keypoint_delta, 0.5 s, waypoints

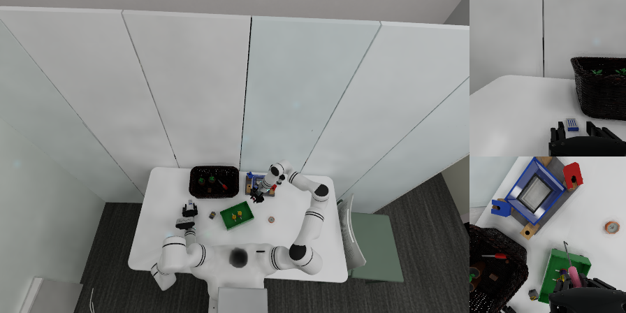R 122 1290 481, -28 95 -9, 62 11 -77, 14. L -252 1438 490, -14 38 91, 99 0 15, 36. Camera 1462, 1 86 50, 100 -1 0

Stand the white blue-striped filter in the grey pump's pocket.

R500500500508501489491498511 L497511519507499501498499501
